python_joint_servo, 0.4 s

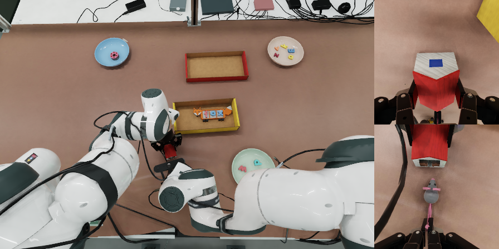R joints 101 34 -12 -113 -12 148 84, 45 91 26, 23 4 -97, 27 -96 2, 6. L joints 56 -38 -115 -137 -70 118 -21, 173 126 35, -36 -9 -93, 24 -97 0, 52. Camera -12 26 938, 33 2 -94, -1 -100 -2
right.servo_j([1.758, 0.599, -0.217, -1.979, -0.204, 2.590, 1.467])
right.gripper.move(0.006)
left.servo_j([0.981, -0.662, -2.002, -2.394, -1.218, 2.059, -0.374])
left.gripper.move(0.052)

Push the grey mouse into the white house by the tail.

right.servo_j([1.765, 0.601, -0.250, -1.985, -0.259, 2.622, 1.442])
right.gripper.move(0.000)
left.gripper.move(0.012)
